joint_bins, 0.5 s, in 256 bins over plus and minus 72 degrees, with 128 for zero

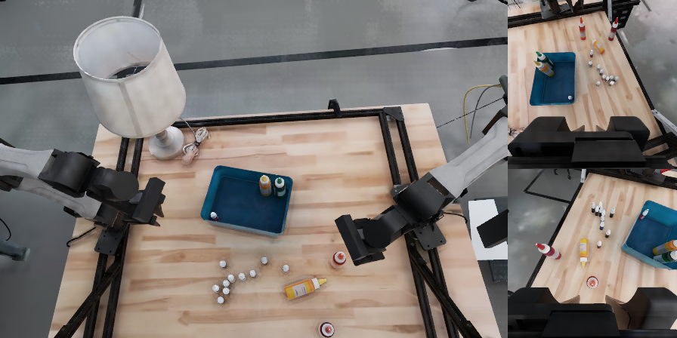R joints 15 61 48 -42 9 12, -122 -238 146, -18 57 -80, 95 31 1, 51. L joints -1 56 63 -62 1 0, -57 252 222, -16 -55 -82, -96 26 1, 22. Camera -315 -61 1001, 45 8 -89, 0 -100 -9

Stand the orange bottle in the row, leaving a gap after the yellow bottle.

125 136 121 140 127 127 173 128 128 128 128 128 128 77
